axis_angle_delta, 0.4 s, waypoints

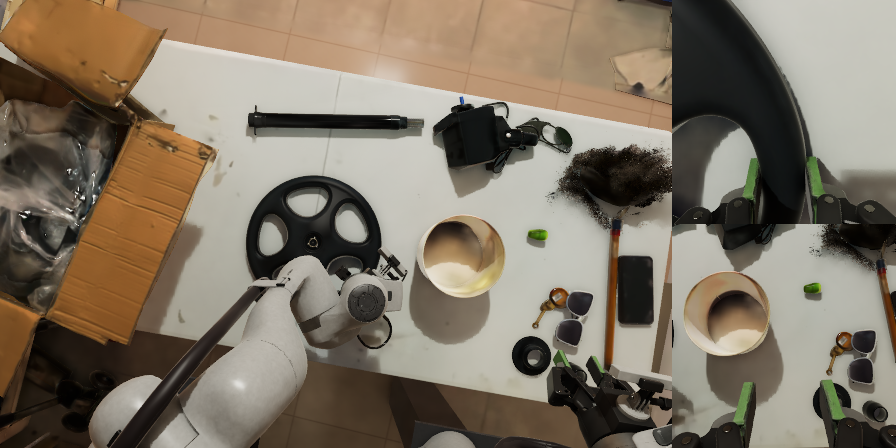R 355 -353 417, 51 1 -86, 2 -100 0, 50. L 376 -1 15, 0 0 -100, -57 -82 0, 34. Camera 468 72 1194, 4 1 -100, 19 -98 0

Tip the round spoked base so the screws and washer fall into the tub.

right position: 0.0 0.0 0.0; gripper: 5.0
left position: 0.1 0.1 1.7; rotation: -0.87 0.49 0.02 3.3; gripper: 0.0
